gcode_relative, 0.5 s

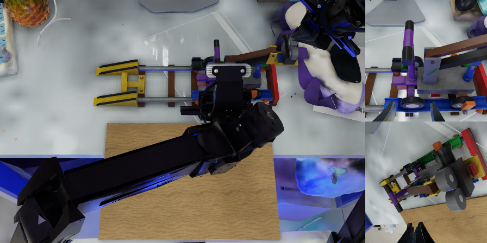R 415 -237 234, 27 43 -86, -46 -73 -50, 0. L 352 -103 145, 88 -3 -48, -3 -100 1, 30. Camera -5 -2 855, 37 -2 -93, -4 -100 1

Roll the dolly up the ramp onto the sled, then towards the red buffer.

T2 G91 G1 X-0.5 Y0.0 Z1.4 A0.0 B0.0 C0.0 S29.1
